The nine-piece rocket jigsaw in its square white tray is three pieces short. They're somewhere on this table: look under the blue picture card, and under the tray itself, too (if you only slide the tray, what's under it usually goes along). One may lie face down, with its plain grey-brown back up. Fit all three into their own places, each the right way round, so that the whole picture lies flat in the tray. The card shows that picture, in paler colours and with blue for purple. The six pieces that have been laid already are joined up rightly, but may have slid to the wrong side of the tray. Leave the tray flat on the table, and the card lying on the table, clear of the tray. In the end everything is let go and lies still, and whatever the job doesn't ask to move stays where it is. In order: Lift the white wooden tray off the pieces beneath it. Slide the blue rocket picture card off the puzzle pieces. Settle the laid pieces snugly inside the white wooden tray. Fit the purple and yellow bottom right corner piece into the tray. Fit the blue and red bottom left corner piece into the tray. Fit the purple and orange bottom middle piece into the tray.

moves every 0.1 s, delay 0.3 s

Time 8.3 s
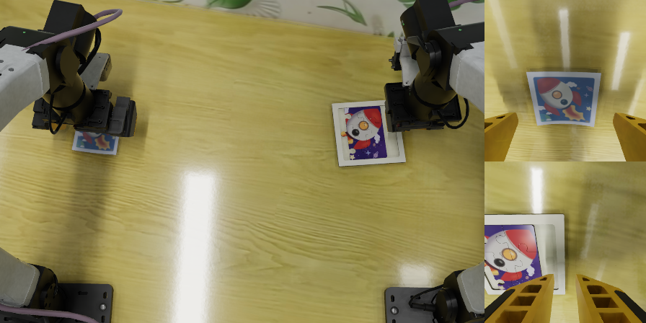C574 R563707325503600500600497507019 L434707323500600499599500490094

hold
hold
hold
R499504500 L500504500
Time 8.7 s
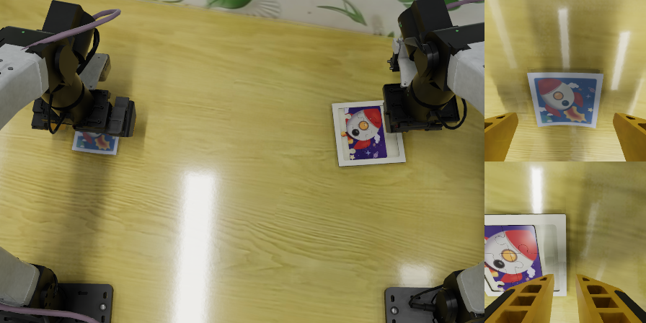C574 R563708325503600499600497507019 L434707323500600499599500490094

R498508500 L500507500
R498510498 L500509499
R499509497 L500507498
R500507498 L501506499
R500507500 L501507499
R500508500 L501508499
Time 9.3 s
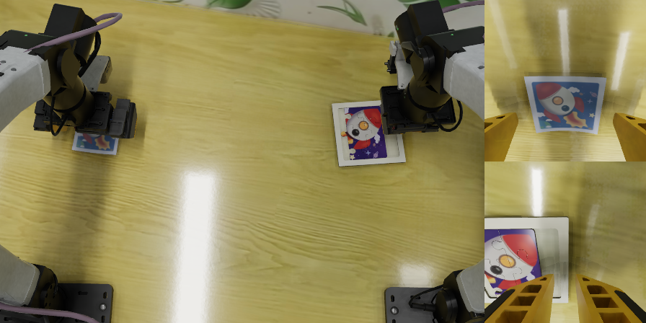C574 R562710325503600499600497507019 L434710323500600499599500490094

R500507499 L501507498
R500504499 L501504499
hold
hold
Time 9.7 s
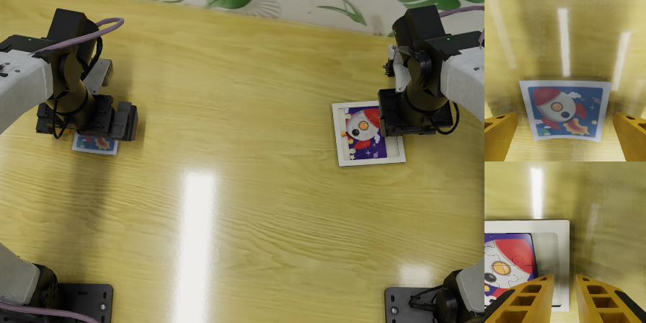C574 R562713325503600500600497507019 L434712323500600499599500490094

hold
hold
R500500500500499499482 L501500500500499500473
R500500500500500499482 L501500500500500500473
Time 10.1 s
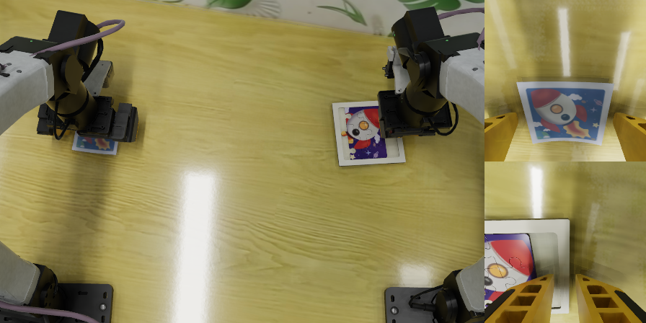C574 R562713325503600499600497507019 L434713323500600499599500490094

R500500500500500500493 L501500500500500500487
R501500500500500500493 L501500500500500500494
R501500500500500500493 L501500500500500500494
L501499500500499500494
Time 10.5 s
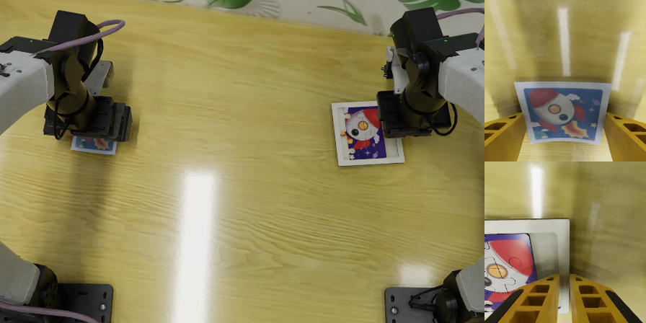C574 R562713325503600499600497507008 L434713323500600499599500490073

R499488510505500501493 L503488510505499499504
R497477521509500502493 L505477521509499498500
R497473520509500501493 L504473520509499498500
R497469518508500501493 L504469518508500499500
R483475512506495501493 L489474512505500499500
R468480509504490501493 L475478511504500500500
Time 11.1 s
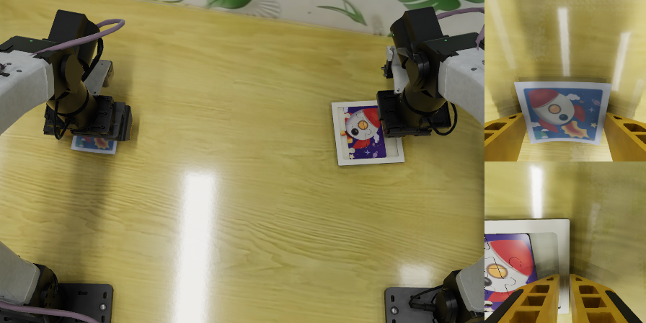C574 R562713326503600500600497507008 L434712324500600500600500490073

R468483508504490501493 L473481512504500500500
R466487508503490500493 L469482512504502500500
R464493505501490500493 L466483512504503500500
R467494505501491500493 L470484511504503500500
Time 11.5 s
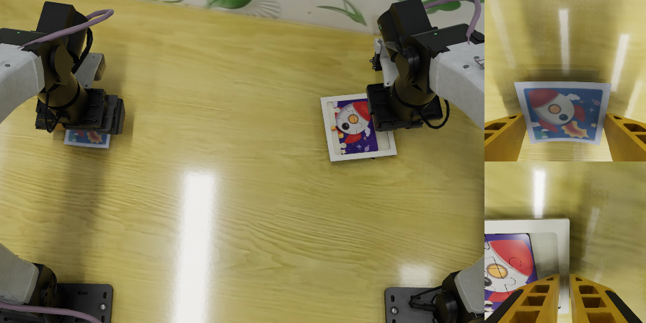C574 R555709327502600503599498514008 L430710324500600499600499493073

R467494505501491500493 L471488511504504500500
R468493506501491500493 L474492511503505501500
R468493506501491500493 L474494510502504501500
R478493505501494500493 L482494510502504501500
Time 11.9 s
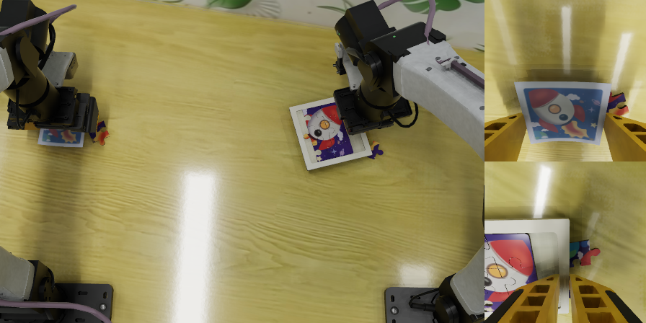C574 R543709326502600502596497528008 L420709324501600497600499494073

R482493506501495500493 L487498510502503501500
R483493507501496500493 L489500510503503501500
R482493507501495500493 L489501509503502501500
R484493506502496500493 L490501509503502501500
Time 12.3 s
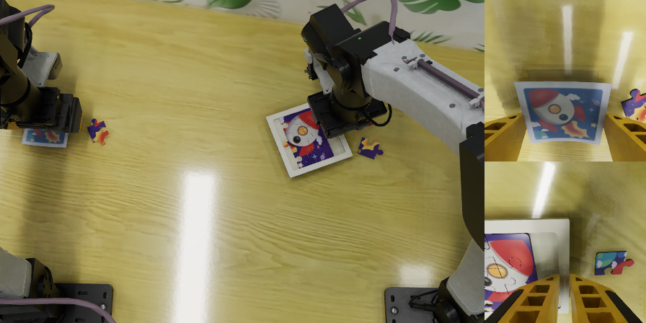C574 R536710325503600500593497536008 L414709324501600497600499492073

R486492506502497501493 L492502506
R487492506502497501493 L493503504
R488492506502497501493 L492503503
R488493506501497501493 L492503502
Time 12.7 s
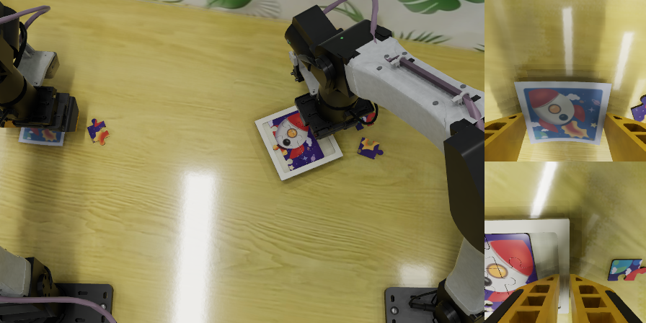C574 R531710325503600500592497540008 L412711326501600498600499491073

R488493505501497500493 L493504501
R490493506 L494503500
R493492506 L495501499
R496492507 L495500498
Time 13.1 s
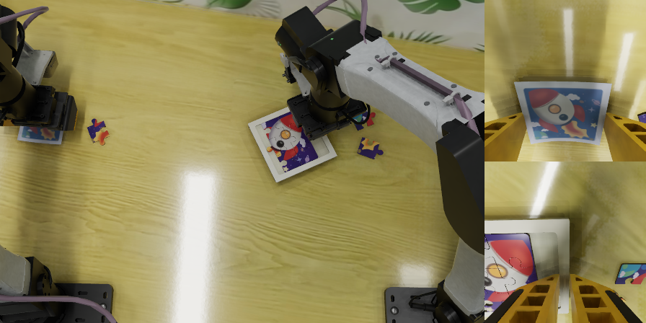C574 R528710325504600499590497543008 L411712327501600499600499491073

R496492507 L496500499
R496492507 L496500499
R496492507 L496500499
R497493505 L497500499
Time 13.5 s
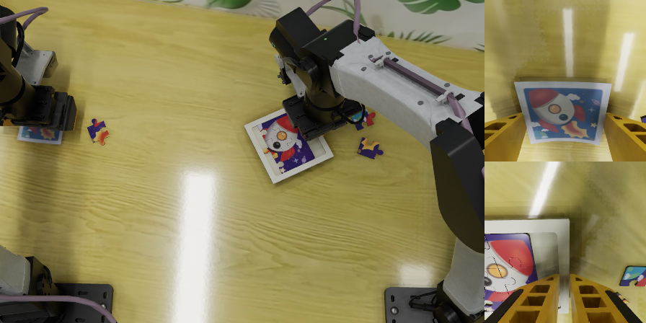C574 R527710325504600499590497544008 L411713327501600499600499491073

R499496503
R500498501
hold
hold
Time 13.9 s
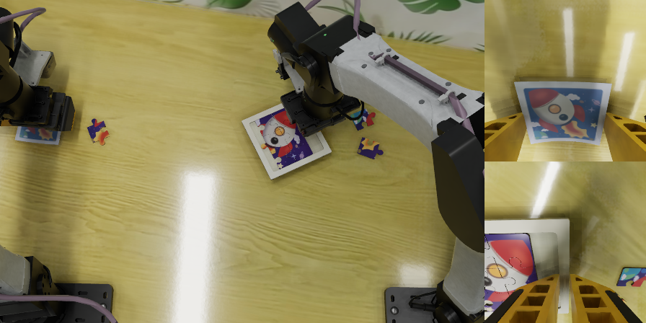C574 R526708326503600500590497544008 L410713327501600499600499490073

hold
L500500500500499500514
L500500500500499500511
L500500500500499500506
hold
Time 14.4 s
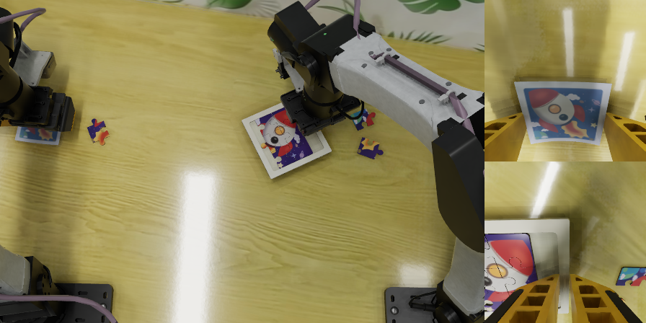C574 R526708327503600501590497544008 L410713327501600499599499490078

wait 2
R500505500 L499489510504500501500
R500511500 L498477521509500501500
R501511499 L498477521509500501500
R502516497 L498474519508500501500
R503521495 L499473513506500501500
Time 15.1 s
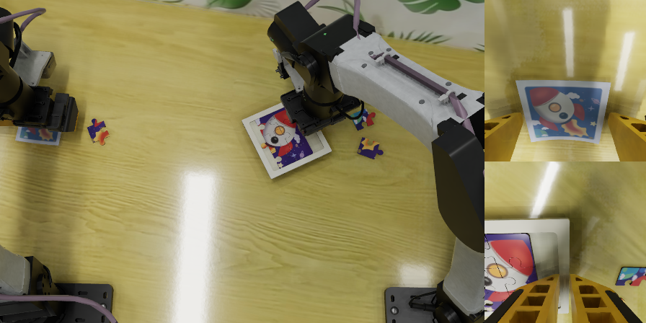C574 R526708327503600501590497544008 L410713327501600499599499490084

R504520493 L505474510506507501500
R506517491496500498493 L511476510507515501500
R506513492497500498493 L517478509507522501500
R505511493 L522481506505526501500
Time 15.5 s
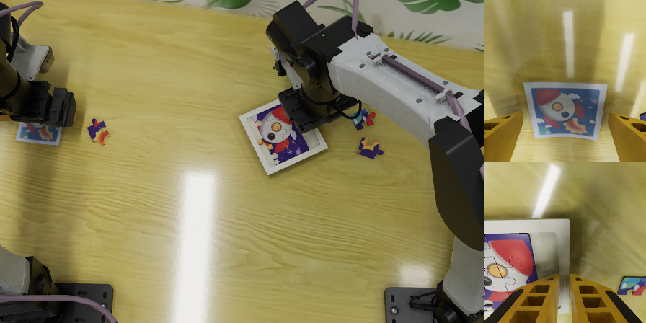C574 R525710328502600503590497544008 L410710328501600500599499490084

R505511492 L524484503504528501500
R505511493 L524486501504529500500
R504509494 L523487500504529500500
R502505497 L523489497503529500500
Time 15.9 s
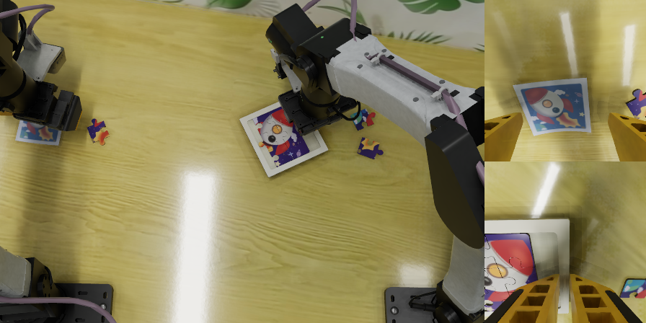C574 R525711328502600502590497544008 L413708328501600501596500473084

R501502498 L524491494502529501500
L524492493501529501500
L524492494501529500500
L523493495502529500500
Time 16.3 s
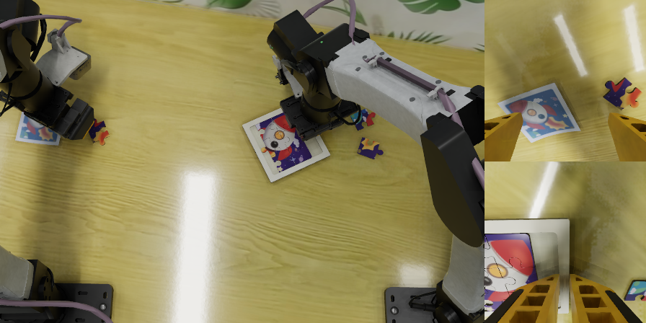C574 R526713326504600500590497544008 L419708328501600501586500449084

L522493494502528500500
L520494495502525500500
L517493497502521500500
L512492498503515500500
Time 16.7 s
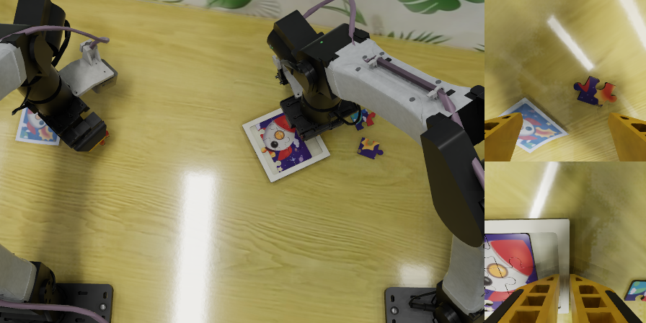C574 R526713326504600500590497544008 L426709326501600498567498426084

L511492498502513500500
L511493498502513500500
L512493499503514500500
L513493499502514500500
